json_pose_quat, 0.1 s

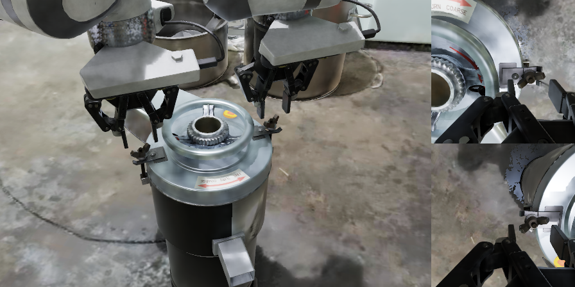R 454 -146 -8, 0 -1 -100, -21 98 -1, 44. L 396 82 -6, 0 -1 -100, -21 98 -1, 44. Camera -130 -3 428, 75 -5 -66, -8 -100 -1
{"right": {"position": [0.454, -0.146, -0.008], "rotation": [0.002, 0.108, -0.994, 0.007], "gripper": 0.044}, "left": {"position": [0.396, 0.082, -0.006], "rotation": [0.002, 0.106, -0.994, 0.004], "gripper": 0.044}}

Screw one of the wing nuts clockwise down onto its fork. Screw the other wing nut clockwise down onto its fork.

{"right": {"position": [0.449, -0.144, 0.003], "rotation": [0.000, 0.396, -0.918, 0.000]}, "left": {"position": [0.392, 0.086, 0.001], "rotation": [-0.001, 0.395, -0.919, 0.000]}}
